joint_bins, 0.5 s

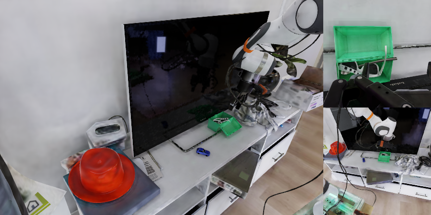R joints -12 39 -10 -103 33 130 -58, 596 -171 163, 2 33 -94, -25 91 31, 88. Camera -40 624 721, 75 -42 -51, -47 -88 2

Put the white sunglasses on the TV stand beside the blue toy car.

130 127 126 127 130 129 127 255
